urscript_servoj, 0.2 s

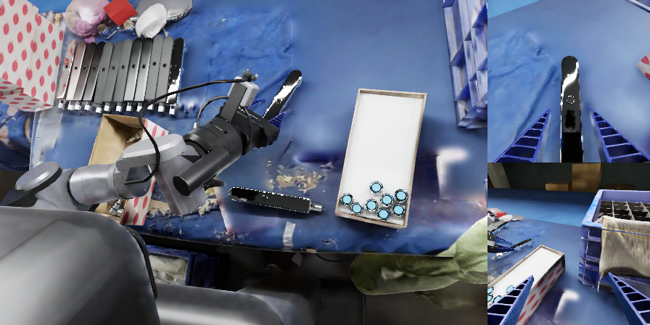R joints 76 -50 -51 -125 12 -42 -10, 238 -421 221, 89 35 -28, 37 -93 1, 103. L joints -48 34 -61 -119 9 70 34, 409 -50 40, 66 -42 -63, -54 -84 0, 55. Camera 143 -204 707, 21 30 -93, 6 -96 -29
servoj([1.3192, -0.8780, -0.8893, -2.1739, 0.2147, -0.7260, -0.1742]) # right
rq_move(0) # right
servoj([-0.8381, 0.5915, -1.0670, -2.0757, 0.1616, 1.2208, 0.5893]) # left
rq_move(120) # left

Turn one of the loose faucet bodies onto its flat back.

servoj([-0.8470, 0.5593, -1.0769, -1.9950, 0.1526, 1.1729, 0.5922]) # left
rq_move(132) # left
